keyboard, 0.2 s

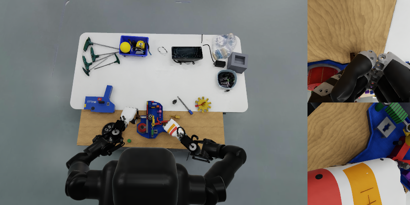R 94 1303 214, -31 95 -4, -67 -19 72, 0, tips -40 137 180, -45 163 201, -46 125 145, -65 132 133, -87 137 128. L -99 1278 299, 54 84 3, 12 -11 99, 21, tips 36 109 196, 39 167 208, 41 119 149, 61 124 139, 84 127 136. Camera 1306, 0 96 29, 100 0 0

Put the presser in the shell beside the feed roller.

R> s1 L> r1 x21
